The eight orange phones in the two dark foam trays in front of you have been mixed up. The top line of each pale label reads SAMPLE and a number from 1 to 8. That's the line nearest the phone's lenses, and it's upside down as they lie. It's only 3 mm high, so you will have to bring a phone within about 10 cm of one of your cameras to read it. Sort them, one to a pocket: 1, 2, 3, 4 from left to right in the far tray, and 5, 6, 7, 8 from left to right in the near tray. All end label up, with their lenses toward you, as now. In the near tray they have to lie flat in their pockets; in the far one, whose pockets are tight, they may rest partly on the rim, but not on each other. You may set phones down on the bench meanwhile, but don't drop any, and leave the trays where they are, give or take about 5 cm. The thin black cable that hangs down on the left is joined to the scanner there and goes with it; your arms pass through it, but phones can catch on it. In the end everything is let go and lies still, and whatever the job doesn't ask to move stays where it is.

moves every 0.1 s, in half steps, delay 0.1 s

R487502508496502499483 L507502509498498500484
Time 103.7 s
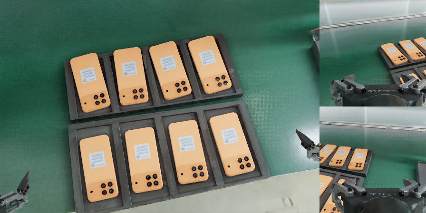C571 R583712312467557576592501539102e601672167 L417711287511556582599499487102e437664140

R475504517494502497484 L516504518494498499484
R442510536490502497488e595490554 L536510544490498501488e441522534
R422522550484506496500e698438611 L548516561486496500500e370496550
R402540549477502493500 L563526570482496499500
R398556546473502490500e698440744 L563538566480496501500
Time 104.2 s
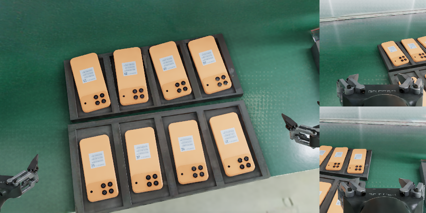C571 R574714320473562573595503532087e619670181 L423714296507563577600498493087e422666150

R396564552472502486500e635482776 L563546566478496501500e323478665
R403570555470504484500e566518778 L559548565477496503500e367504683
R409566560472506484500e504542755 L551548566479494503500
R412558566476506484500e460554727 L551546568480492501500
R405554571476506486500e428558706 L551546570480492501500e484546671
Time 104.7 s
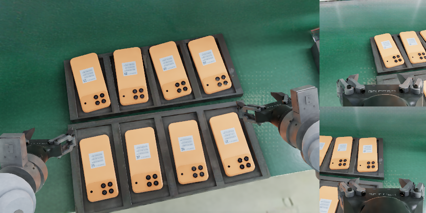C571 R552728331481579559596504526087e638671232 L438725313503577564600496500087e389667188

R400548575477506489500e405554684 L546544573479494503500e503542664
R404536575481506491500 L548544574480492501500
R412536568481508493500 L548542574482492501500
R410532564481508493500e391514616 L550540574480492501500e549530638
R416526563481508493500e393496612 L548538575479490503500e556518635
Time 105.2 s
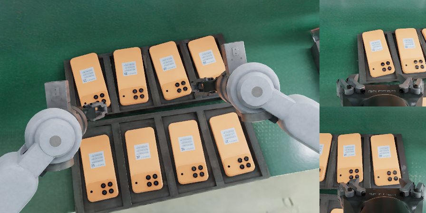C571 R529739346491590542598501519087e616683270 L453735330499587549600497507087e394679226

R440512550487506494500 L544530575481490503500
R463504535493504495500 L543526569480492501500
R484502516e488470541 L527516550486494500500e537484584
R493502507e511460534 L513510534492494501500e512472560
R507500507 L502508514495496503500
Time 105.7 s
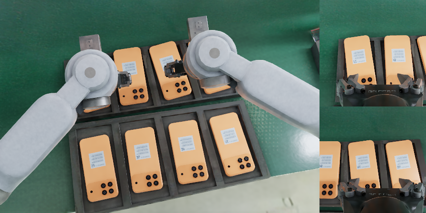C571 R517741354495594534599499515087e601681286 L464740346496593536599499514087e407681253

R506500503 L499502506
hold
hold
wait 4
R502496486 L502496486
R506490473 L506490475
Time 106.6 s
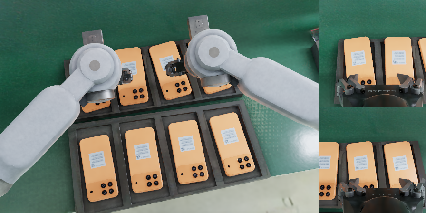C571 R518741355496594534599498515087e603678288 L464740347494594534599500515087e406679256

R513484435496498501500e541474496 L517482436498502498500e465476487
R519482406e556468492 L523480406e450466481
R528482389498496498500 L527484385498502500500
R525492368 L537490368
R526506358496496499500 L536498362498502500500e453450487
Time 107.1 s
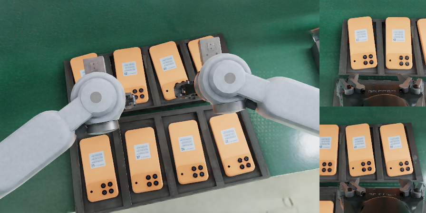C571 R523738336496595532599499515087e613673284 L467738326494595532598500517087e398673251

R528512357496496499500e556478463 L536506362496504499500e462452495
R526520374496496499500 L534516376
R523526384496494501500 L530522387498502498500
R515528419 L521526420
R507526449e513488496 L514522456
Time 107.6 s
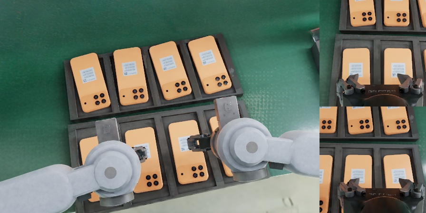C571 R530742306496595530599499517087e624671275 L474742297494595530598500518087e391667248

R501516478e503486510 L506512483e497488508
R501504494 L505504491e496484514
hold
hold
L504498499
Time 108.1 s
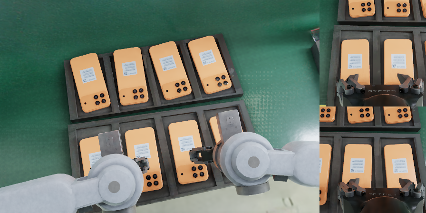C571 R531745302496596529598499517087e626670275 L474744293494595529598500517087e391666249

L504498499
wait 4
R502492516 L511496506496502499500
R501486533 L525490512
R503480579504496499500 L546500529494502497500
R506478614506494499500e499460538 L566514536491502495500e550500574
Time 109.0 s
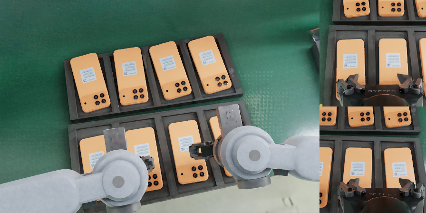C571 R530743306495596529598499519087e626668276 L479743293497596527599499515087e393667252

R510482645508496501500e498454542 L548522533492500497500e539488568
R512490657508496499500 L523524525
R516504658508496499500 L507518509
R510508657508494499500 L503506505e502474527
R514520645506496499500 Le498460530
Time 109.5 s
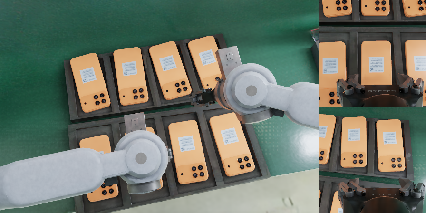C571 R531741340492594534596499526087e624660285 L488747298499597523599498515087e401666263

R509526635506496501500e468480544 L495500505
R509530590e477474537
R512528556503500496500 Le501472522
R505518523 Le501468524
R503508507 L497500504
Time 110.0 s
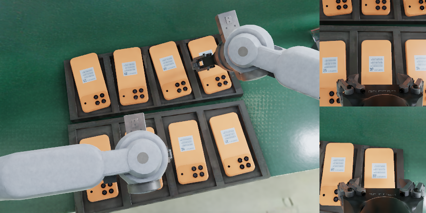C571 R532747364490592538596498529087e618657292 L488747298499597523599498515087e400660267

hold
hold
hold
hold
hold
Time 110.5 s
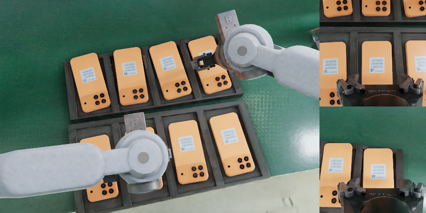C571 R533747364491592538596498529087e618657293 L488747298498597523599498515087e400659268

hold
hold
hold
R500512500 L500512500
R500522500 L500522500
R500526498 L498524498498500500500e504486513
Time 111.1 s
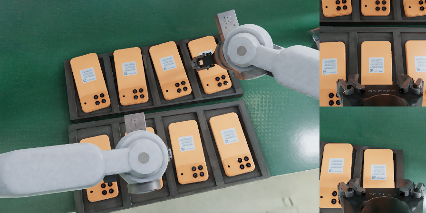C571 R532748364490592538596498530087e618657293 L488749299499597523599498515087e401658269

R501522496e498476514 L500518500e505478519
R500518498e499466518 L497512506
R506512503 L498514500
R504512503 L498514500
R502512500 L498514498e508484517
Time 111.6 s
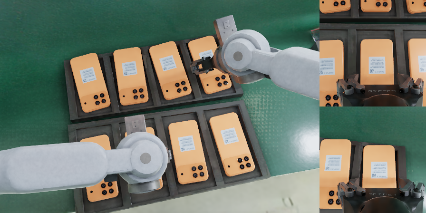C571 R532753364490592538596498529087e617654295 L488753299499598522599498515087e401656271

R500514498e496478512 L498512500e509478521
R501510496e498478512 L497506504
hold
hold
hold
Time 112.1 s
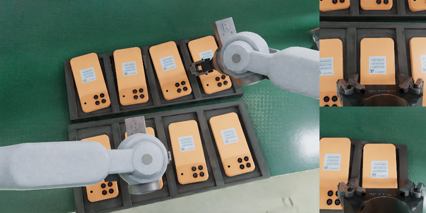C571 R532754364490592537596498530087e616652297 L488755299499598522599498515087e402654273

hold
R502500502502500500460 L500500500498500500460
R502500500502500500460 L500500500498500500460
R500502498500500500460 L500500502500500502460
R500502498500500500460 L500500500500500502460
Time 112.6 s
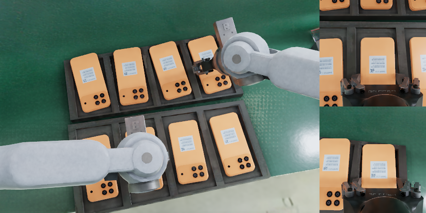C571 R533754364490592538596498529077e616652297 L488755298499598521599498515077e402654273

R500502498500500500460 L500500500500500500460
L500500500500500500460
R498486498 L500486500
R498470498 L498472500
R478450473 L482440512
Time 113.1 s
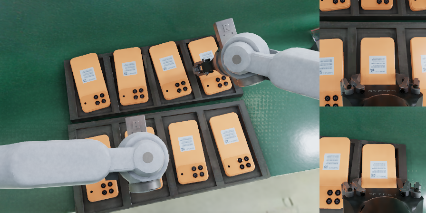C571 R533754363491592537596498529077e616652297 L488754298498598521599499515077e401652273

R455436449502502500490e501476510 L465418521e463434493
R426448411500502502490e484492514 L433416545e443422474
R416462395500502502490 L412428554500500500490
R408482380498502502490 L395444560
R408488380498502502490 L395452568
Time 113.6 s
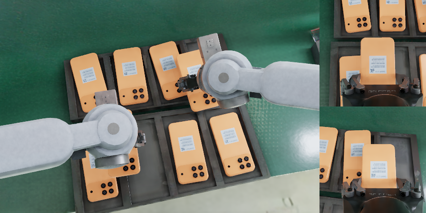C571 R521744345494592538597496525077e613651299 L472737307498598520599499515077e390639266

R408494378498502502490 L396468562502496502490
R410500378496502501490 L405476559
R411506376496502501490 L436488539
R414510381498504502490 L455492530
R421516388e394520521 L484496512
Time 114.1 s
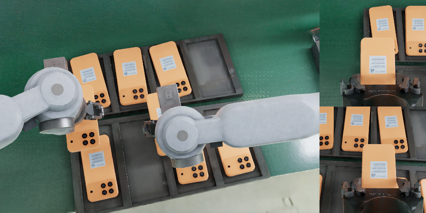C571 R500744316496593536598497519077e595662303 L450731319497598520599500516077e381631255

R428520399498502500490e386484536 L493496507
R452518439 L502496502
R470516471 L502496502
R491510493e476486511 L502496502
R496504497e488480510 L502496502
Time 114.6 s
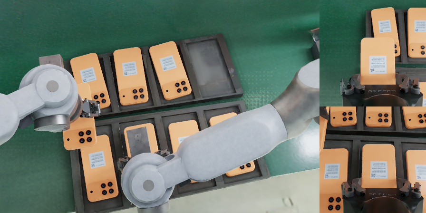C571 R488748297497594535598497518077e575664307 L449731320497598520599500516077e381631254

R497496508
R497498506
R497498506
R497498506
R497498504
hold
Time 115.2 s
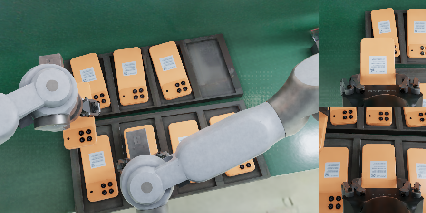C571 R488749297497594535598497518077e573662309 L449731320497598521599500516077e381631254

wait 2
R498510502
R498520502498500500490
R500524500e482482510
R502522498498500498490e478474513
R501510506
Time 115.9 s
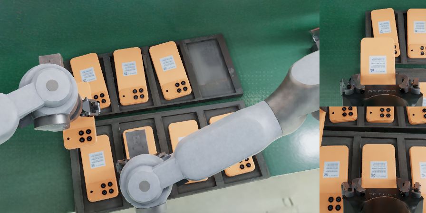C571 R487752298496594534598497518077e572661309 L449731320497598521599500516077e381631254

R502510502
R502512498
R503514496e483482508
R503516496e480478509
R501508504
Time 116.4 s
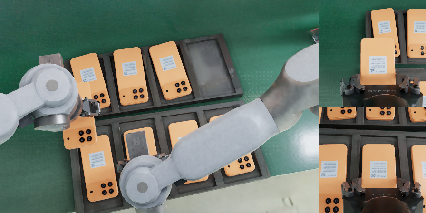C571 R487755298497594534598497518077e570658311 L449731320497598521599500516077e381631254

R502504502
hold
hold
hold
R502502498498500498514
R502502498498500498510
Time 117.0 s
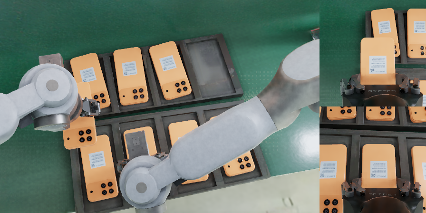C571 R487756298497594535598496518077e568656311 L449731320497598521599500516077e381631254

R500500498500500500508
hold
hold
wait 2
R500488498
R500474500
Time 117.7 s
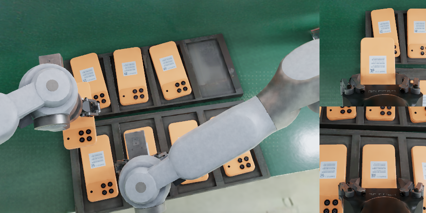C571 R487755298497594535598496518085e569655312 L449731320497598521599500516077e381631254

R523452507
R551438513500500500500e552436519
R590448519498498502500e593424513
R614462524498496502500
R634482523496496499500
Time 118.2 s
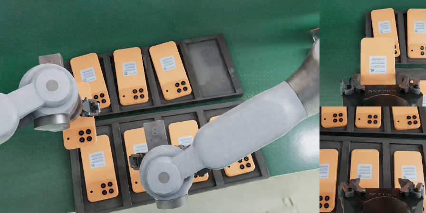C571 R500745300496594533598497519085e582645313 L449731320497598521599500516077e381631254

R630488521496496501500
R634498521496498499500
R632504521496498499500
R619512519
R608518519498500500500e609484415
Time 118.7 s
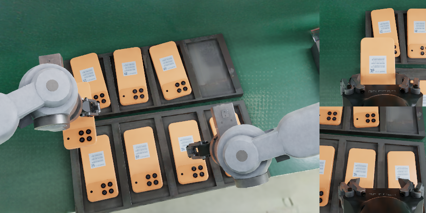C571 R531744306494595530597498523085e616633302 L449731320497598521599500516077e381631254

R571520510e572498437
R546522504
R516514502
R510506501
hold
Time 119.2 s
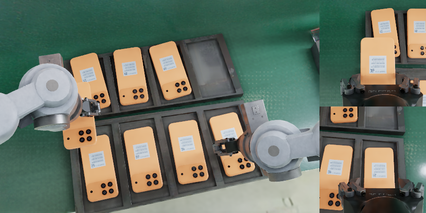C571 R544748307494596529597499524085e629631291 L449731320497598521599500516077e381631254

hold
R502514502
R502522502
R504526501
R502520500500500502500
R502518500
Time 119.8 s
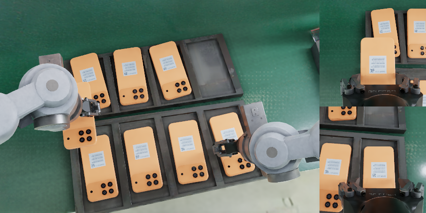C571 R544751308494596529597499524085e629632292 L449731320497598521599500516077e381631254

R504516503
R502514502
R500514502
R500514500
R502508500
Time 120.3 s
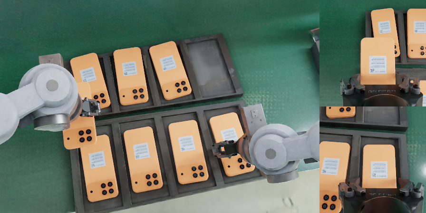C571 R544755308493596529597500524085e628634292 L449731320497598521599500516077e381631254

hold
hold
hold
R500502502500500500460
R500502502500500500460
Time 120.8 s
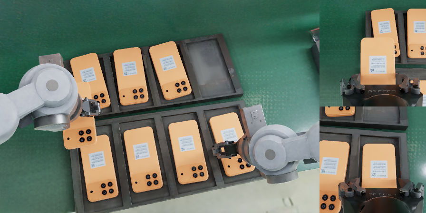C571 R545755308494596528597500524081e628634292 L449731320497598521599500516077e381631254

R500500500500500500460
R500500500500500500460
R500500500500500500460
R500486500 L514500498
R500474500 L529500496
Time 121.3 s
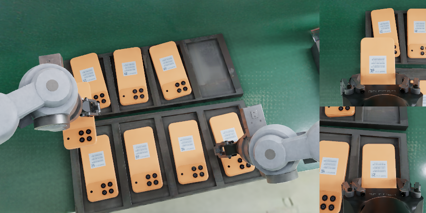C571 R545755308494596528597499524077e628634292 L449731320497598521599500517077e382631255

R507444523 L568504489498500498490
R511422548502502502490 L597508486
R522420590506506503490 L624510481499500496490
R529432611508506501490e534476462 L632512480
R540444631508506499490e525490469 L636514479498498498490
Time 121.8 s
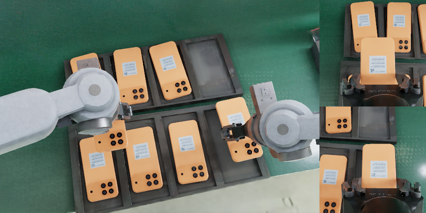C571 R548742317494596528597500523077e633626287 L470732318498598520598499518077e392635268

R542454633508508501490 L636516481497498495490e591550573
R543464635508508501490 L630520484e596552564
R545468636506506501490 L630522484498496498490
R541474625504506501490 L632522484498496498490
R538478615506506499490 L631522486
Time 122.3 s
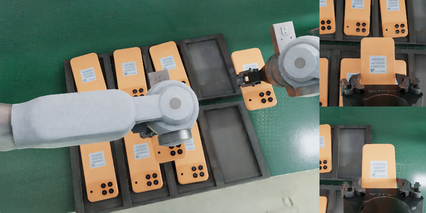C571 R558734348495595532598499519077e636624284 L505736313500598518598496520077e416646286

R525486580e488502512 L629526488499496496490
R517490553 L629530486
R505496523 L615534488
R501496510 L603536488498496498490
R497496504 L561534495
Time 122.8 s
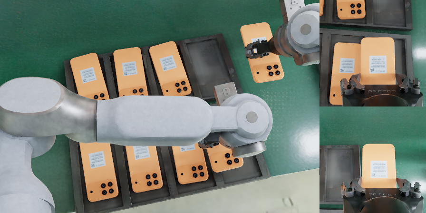C571 R563732362496594534599498516077e633623287 L538743308503598517598493521077e444655294

R498496502e493478507 L536526501
R498496502e493478507 L512516504
R499494506 L504508501
R497496504 L498504500
hold
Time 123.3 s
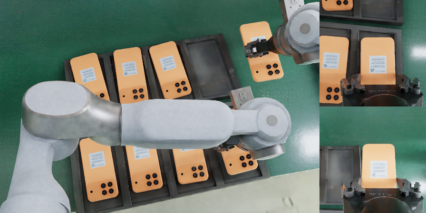C571 R563731363496594534599499517077e633621288 L545746308503599517597493523077e453658294

hold
hold
hold
hold
hold
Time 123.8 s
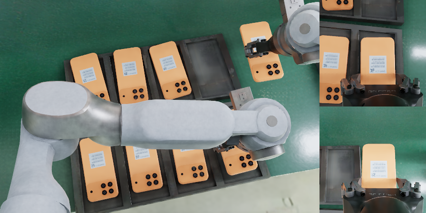C571 R563732362496594534599498517077e633621288 L545747308503599517597493523077e453658294

hold
L500512502
L502522502
L500526500
L502520498e505548477
L504514499500500502490e506550475
